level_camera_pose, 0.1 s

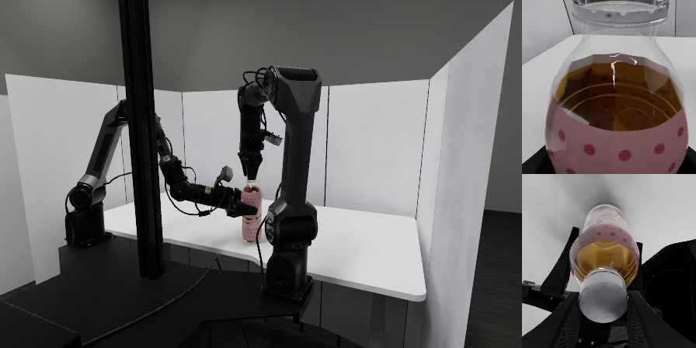R -32 161 878, -3 98 18, 35 18 -92, 29. L -28 265 900, 95 27 16, 11 18 -98, 62. Camera 389, 0 18 98, 100 0 0
R492540470497598518535518408029 L493566475595527516511518402062

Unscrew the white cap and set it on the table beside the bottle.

R493540469499598519584511447015 L493567475595529515510520402045
